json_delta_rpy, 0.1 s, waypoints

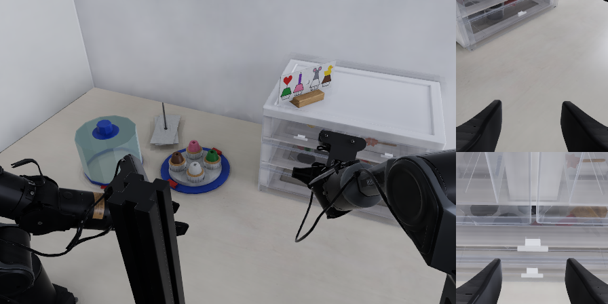R 423 -126 127, 82 3 -57, 3 -100 -1, 50. L 184 115 151, 62 -61 -50, -70 -71 0, 45. Camera -199 -140 657, 72 30 -62, 38 -93 0

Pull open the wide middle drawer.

{"right": {"position": {"x": 18.7, "y": 1.5, "z": -12.7}, "rotation": {"roll": -0.1, "pitch": 0.2, "yaw": -0.2}, "grip": 0.44}, "left": {"position": {"x": 0.3, "y": -0.2, "z": -0.5}, "rotation": {"roll": 0.1, "pitch": -0.1, "yaw": 0.2}, "grip": 0.47}}
